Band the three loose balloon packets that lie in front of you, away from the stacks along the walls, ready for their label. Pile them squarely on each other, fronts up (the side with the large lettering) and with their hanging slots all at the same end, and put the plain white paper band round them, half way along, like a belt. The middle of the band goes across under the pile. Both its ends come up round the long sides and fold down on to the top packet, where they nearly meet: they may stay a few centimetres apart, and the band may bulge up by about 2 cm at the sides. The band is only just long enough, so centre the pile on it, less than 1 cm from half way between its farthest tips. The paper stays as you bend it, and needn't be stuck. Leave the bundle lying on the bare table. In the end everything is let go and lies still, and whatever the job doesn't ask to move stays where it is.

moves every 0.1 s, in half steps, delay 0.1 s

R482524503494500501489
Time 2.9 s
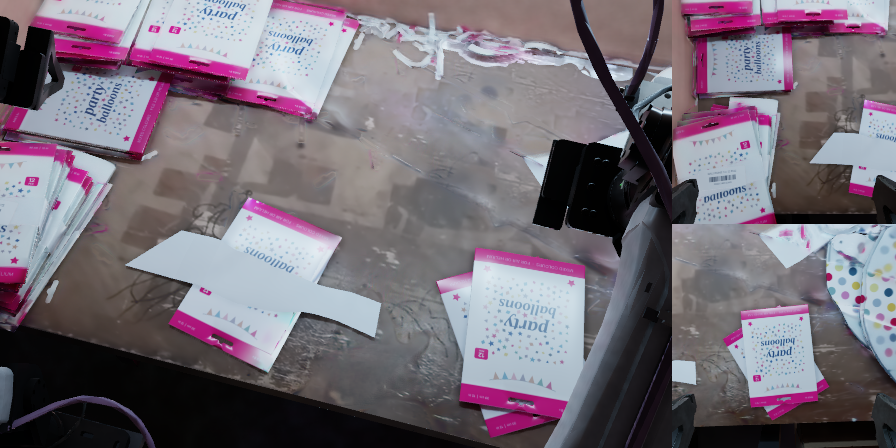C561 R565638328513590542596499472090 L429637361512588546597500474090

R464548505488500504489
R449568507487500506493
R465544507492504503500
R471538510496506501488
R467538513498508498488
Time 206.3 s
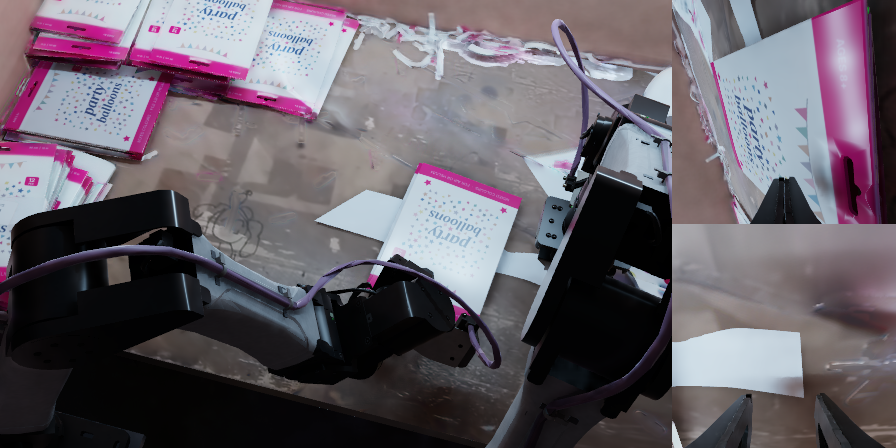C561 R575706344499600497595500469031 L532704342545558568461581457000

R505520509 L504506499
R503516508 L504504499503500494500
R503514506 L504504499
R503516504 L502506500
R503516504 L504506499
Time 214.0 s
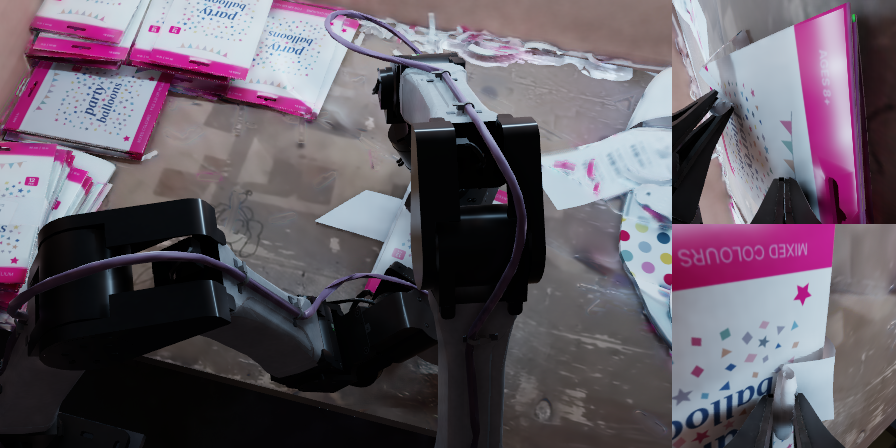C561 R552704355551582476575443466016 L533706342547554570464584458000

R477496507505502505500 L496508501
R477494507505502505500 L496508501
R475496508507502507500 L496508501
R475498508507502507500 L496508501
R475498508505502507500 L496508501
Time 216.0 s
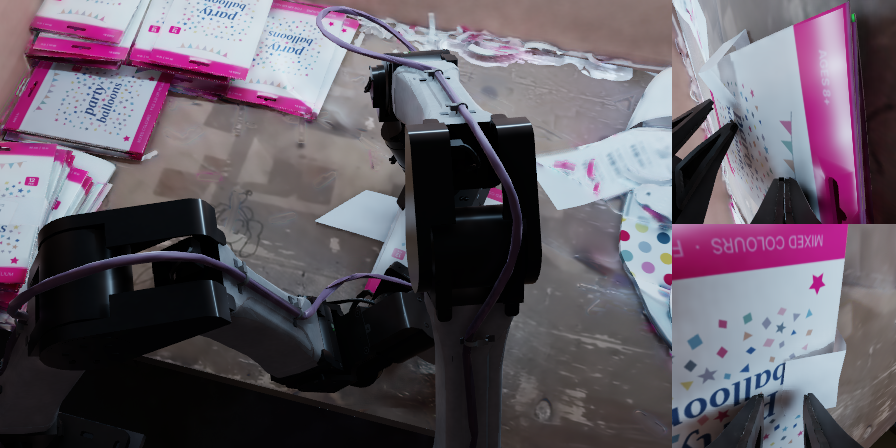C561 R548704356548585477577447464019 L533706342546554570464584458000

R506496499 L496508501
R504496499 L496508501
R504496499 L496508501
R504498499 L496508501
R504498499 L496508501
R504498501 L496508501
R504498501 L496508501
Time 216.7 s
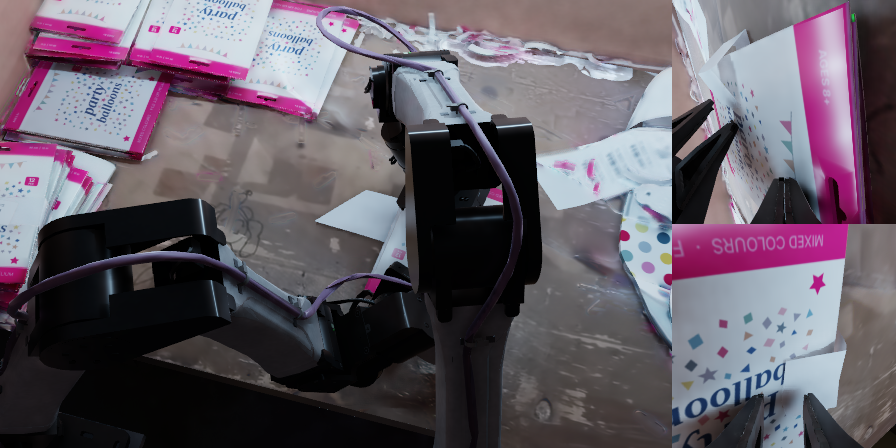C561 R548704356548585478577447464019 L533706342546554570464584458000

L496508501
L496508501
L496508501
L496508501
L496508501
L496508501
R498486502 L496508501
R497474505 L496508501
R493434505 L496508501
R489396506 L496508501
R468414504501506508500 L496508501
R451448499504512518500 L496508501
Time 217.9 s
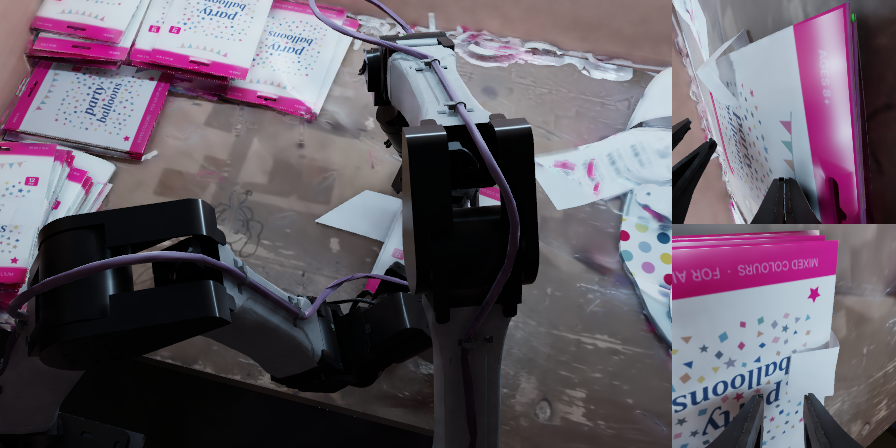C561 R545695361547587483578450462020 L533706342546554570464584459000

R437488495506518527506 L496508501
R427510498509522533506 L496508501
R423512511513524535506 L496508501
R420514521517524536500 L496508501
R423512525517524536500 L498508498
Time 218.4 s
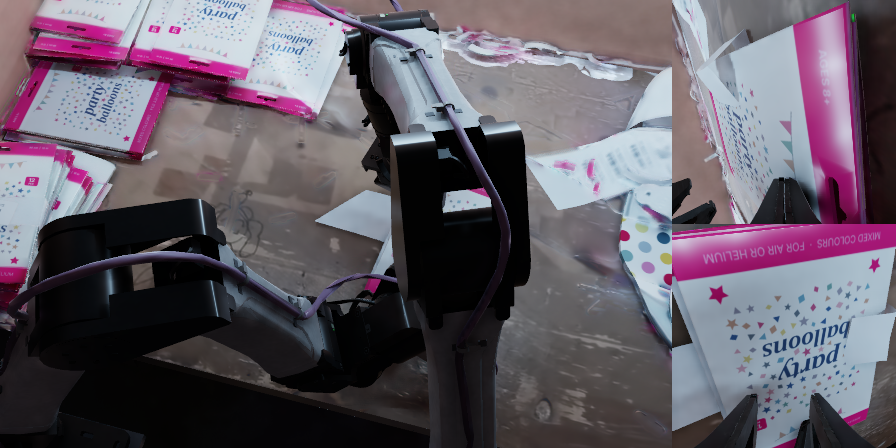C561 R531697363528595487582469452027 L533706342546554570464584459000

R431510524517522532500 L496508499
R442508518514520526500 L496508501
R463504509508514517500 L496508501
R472502504504512516500 L496508501
R476500503504512514500 L496508501
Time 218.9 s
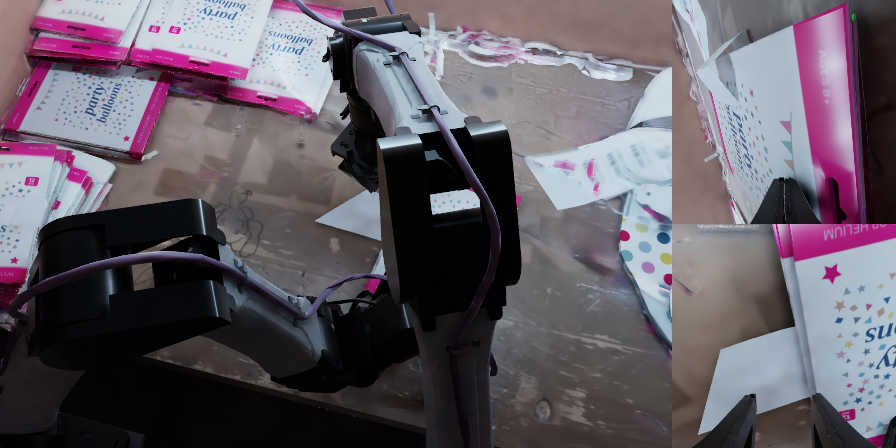C561 R520700368511599495581488443027 L533706342546554570464584459000

R480498503504512512500 L496508501
R482500501501510510500 L496508501
R484498498501508508500 L496508501
R484498498501508508500 L496508501
R486500498501508508500 L496508501
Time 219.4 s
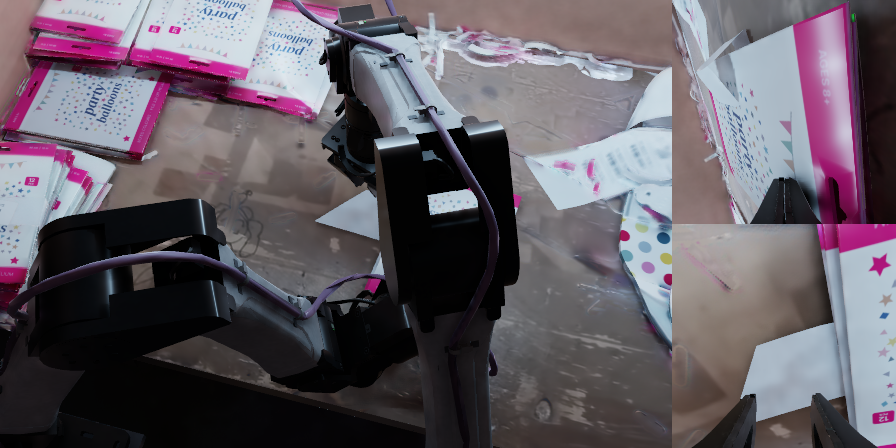C561 R516701370504600498580496440027 L533706342546554570464584459000

R488500498501508506500 L496508501
R493498495501508504500 L496508501
R497496492498506502500 L496508501
R503494492 L496508501
R505492491 L496508499
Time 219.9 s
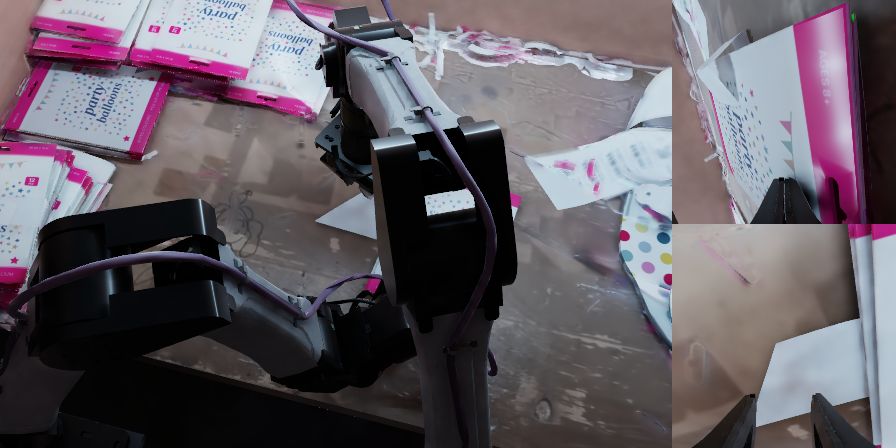C561 R514702371500600500579500438027 L533706342546554570464584459000

R505492491 L496508499
R507490491 L496508501
R505492491 L496508501
R505492493 L496508501
R505492493 L496508501
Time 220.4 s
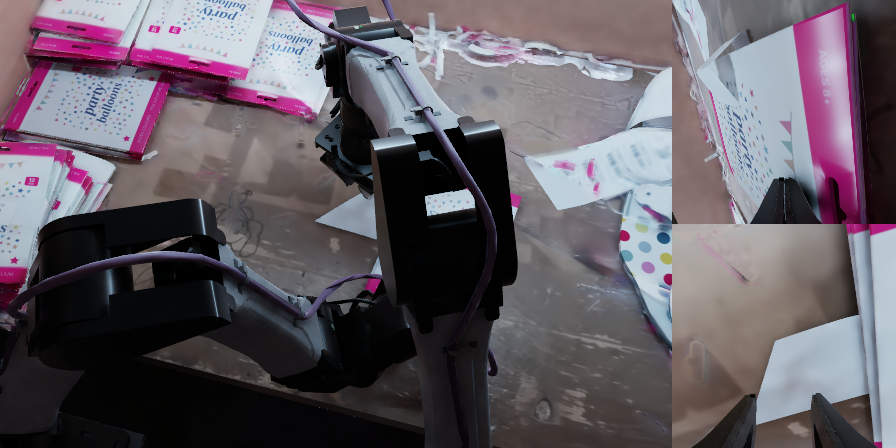C561 R514701370500600499578499437027 L533706342546554570464584459000

R505496495 L496508501
R504498499 L496508501
L496508501
L496508501
L496508499
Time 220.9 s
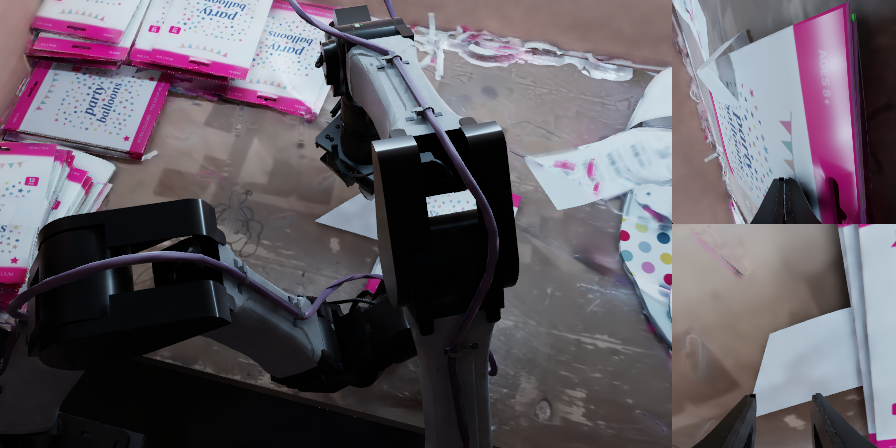C561 R514701370501600498578499437027 L533706342546554570464584459000

L496508499
R496516499 L496508501
R491528493500496500500 L496508501
R490540489 L496508501
R488542490500494500500 L496508501
R485534494504494499500 L496508501
R486530500504494499500 L496508501
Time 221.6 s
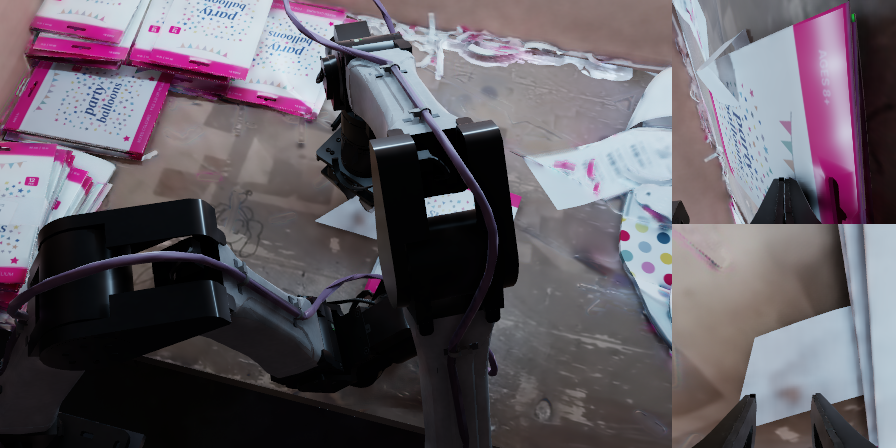C561 R514706367501600497578497437027 L533706342546554570464584459000

R488526504504494499500 L496508499
R493520507 L496508499
R495524505 L496508501
R496528499 L496508501
R496528499 L496508501
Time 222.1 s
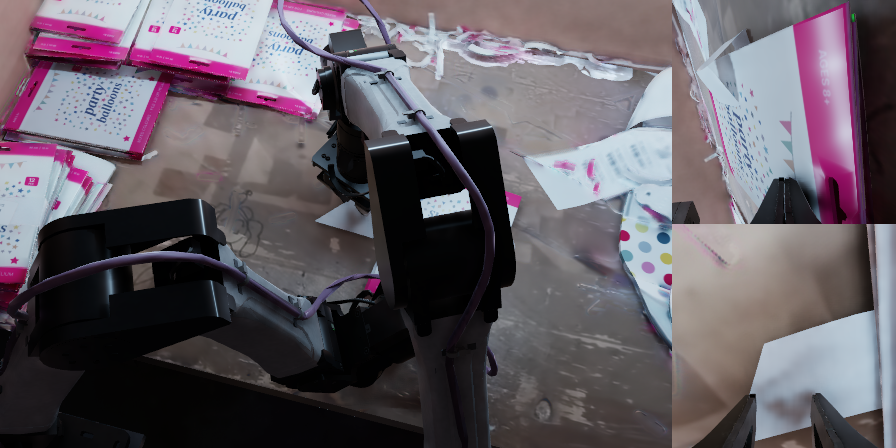C561 R513708368500600499578499438027 L533706342546554570464584459000

R497528496 L496508501
R495528497 L496508501
R497530494498496498488 L496508501
R497530494498496498488 L496508499
R497528494496496499478 L496508499
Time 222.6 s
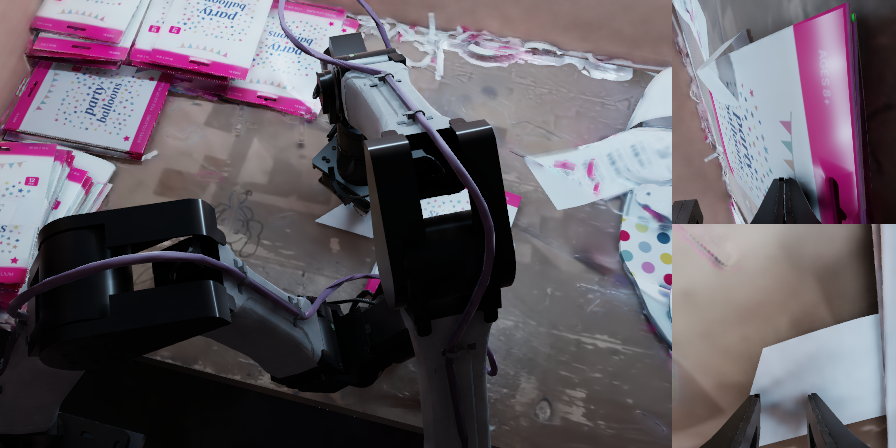C561 R513709368500600500578500438016 L533706342546554570464584459000

R497524494496496499484 L496508501
R497524494496496499493 L496508501
R497524494496496499493 L496508501
R497524494496496499493 L496508499
R497522494 L496508501
R497520492 L496508501
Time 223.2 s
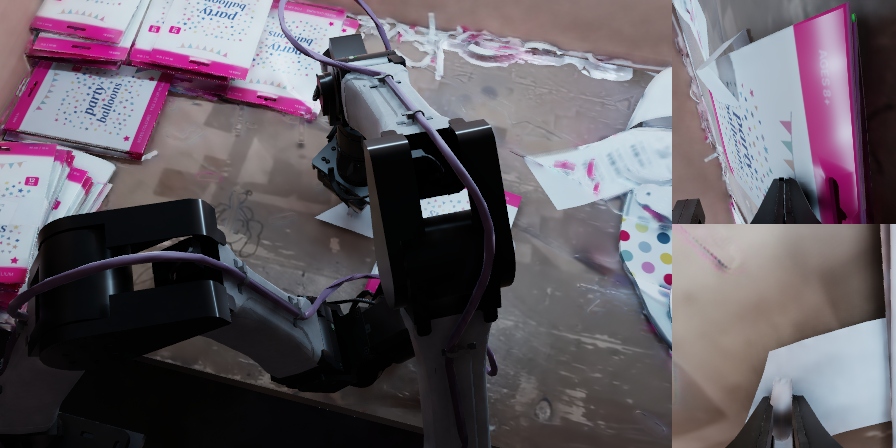C561 R513710368500600500579500438008 L533706342546554570464584459000

R499516492 L496508501
R499516494 L496508501
R499514492 L496508501
R499514492 L496508501
R499514492 L496508501
R499514492 L496508501
R499514492 L496508499
R499514492 L496508499
R494496499502500514493 L496508499
R489478506506500529493 L496508501
R491468505512500543493 L496508501
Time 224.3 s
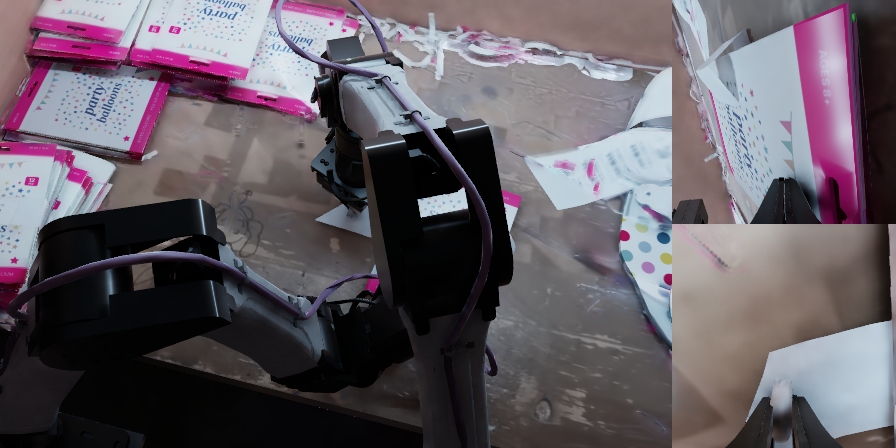C561 R513710368500600501580501440008 L533706342546554570464584459000

R489458506516500554493 L496508501
R491454507521500560493 L496508501
R493452509522500559493 L496508501
R497450506522498559493 L496508501
R501448506524498557493 L496508501
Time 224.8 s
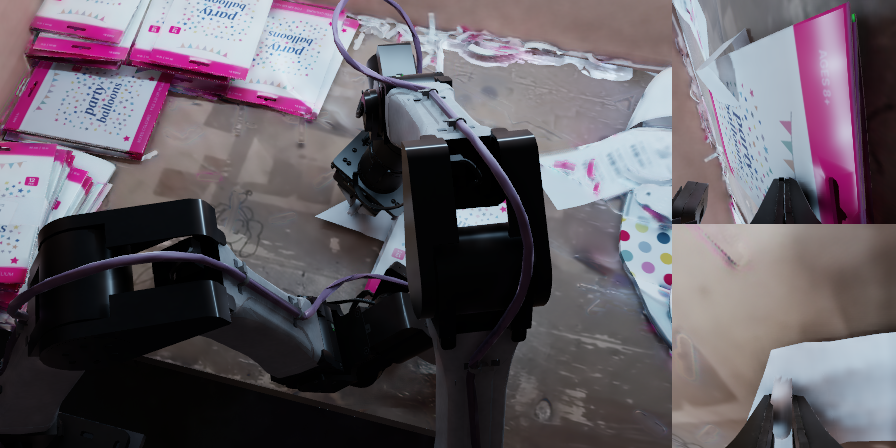C561 R513709368469594510574531440008 L533706342546554570464584459000

R505448503524498557493 L496508501
R508446501526500555493 L496508501
R512448496521498550493 L496508499
R513448492518496544493 L496508499
R513450490511494533493 L496508501
